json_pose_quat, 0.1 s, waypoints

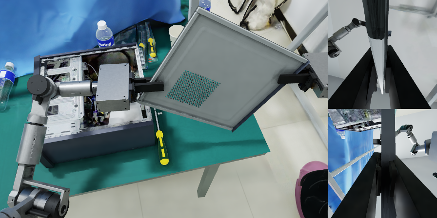R 449 -340 295, 1 100 0, -99 1 17, 8. L 453 6 295, -1 -100 0, 98 -1 -17, 8. Camera -12 31 916, 53 -4 -85, -9 -100 0
{"right": {"position": [0.449, -0.340, 0.295], "rotation": [0.458, -0.452, 0.543, 0.539], "gripper": 0.008}, "left": {"position": [0.453, 0.006, 0.295], "rotation": [0.451, 0.459, 0.539, -0.543], "gripper": 0.008}}

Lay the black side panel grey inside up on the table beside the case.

{"right": {"position": [0.449, -0.345, 0.295], "rotation": [0.383, -0.377, 0.599, 0.594], "gripper": 0.000}, "left": {"position": [0.453, 0.001, 0.295], "rotation": [0.377, 0.383, 0.594, -0.599], "gripper": 0.000}}
